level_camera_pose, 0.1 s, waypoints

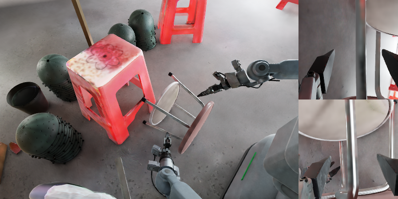R 284 778 555, -75 66 -2, 55 65 53, 62. L 103 960 386, 10 47 87, 9 -88 47, 61. Camera 1029, 0 83 56, 100 0 0
R571694389425566498555565553062 L526740347510547587509412547061

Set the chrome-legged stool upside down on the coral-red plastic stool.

R567698388425566498556565552034 L527743352511547588508412546034
